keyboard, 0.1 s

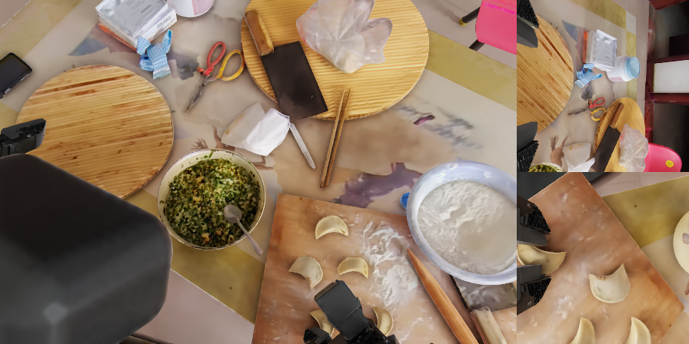R 115 951 134, -28 88 38, 80 -1 60, 22. L -375 718 446, 43 57 70, 85 2 -53, 82. Camera 995, 0 91 42, 100 0 0

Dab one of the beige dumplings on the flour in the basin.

R> r9 w1 x2
